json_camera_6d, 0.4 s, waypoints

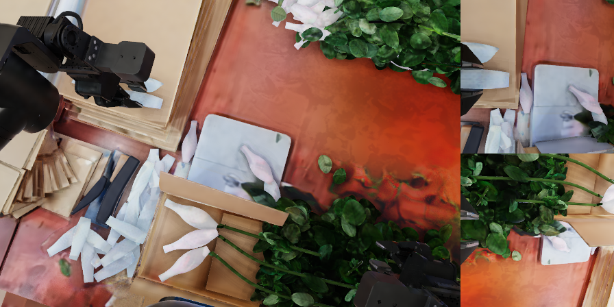R 230 153 774, -26 -24 93, 30 -94 -16, 24. L -166 -101 902, 41 28 87, -25 95 -19, 22. Camera 1002, 0 -20 -98
{"right": {"position": [0.230, 0.153, 0.774], "rotation": [-0.918, -0.235, -0.319, 0.295, -0.943, -0.156], "gripper": 0.024}, "left": {"position": [-0.166, -0.101, 0.902], "rotation": [0.879, 0.134, -0.457, -0.246, 0.949, -0.195], "gripper": 0.022}}

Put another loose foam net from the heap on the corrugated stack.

{"right": {"position": [0.230, 0.153, 0.773], "rotation": [-0.919, -0.231, -0.320, 0.292, -0.943, -0.158], "gripper": 0.024}, "left": {"position": [-0.157, -0.157, 0.913], "rotation": [0.886, 0.099, -0.454, -0.208, 0.958, -0.196], "gripper": 0.015}}
